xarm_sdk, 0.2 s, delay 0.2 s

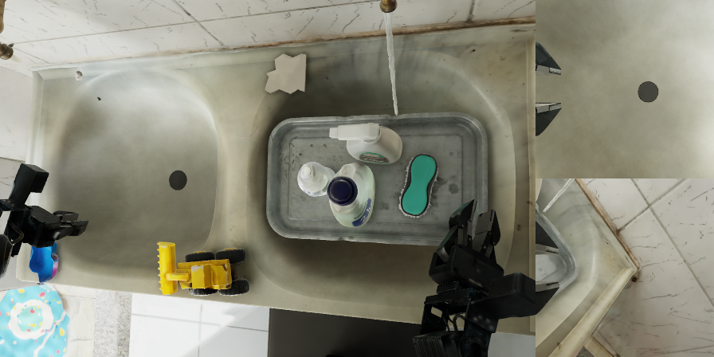R 321 -293 342, 85 -22 -47, -43 -80 -42, 27. L 276 508 294, 8 -9 -99, -40 -91 5, 27. Camera 307 -202 1077, 9 32 -94, 4 -95 -32
right.set_servo_cartesian([321.4, -292.6, 341.9, -138.8, -51.0, -62.6])
right.set_gripper_position(214)
left.set_servo_cartesian([276.5, 507.7, 294.0, 177.2, -6.1, -23.6])
left.set_gripper_position(218)

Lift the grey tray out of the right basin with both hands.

right.set_servo_cartesian([314.6, -302.9, 334.3, -139.9, -45.0, -66.7])
right.set_gripper_position(211)
left.set_servo_cartesian([305.8, 465.4, 297.2, 176.0, -6.4, -29.3])
left.set_gripper_position(211)
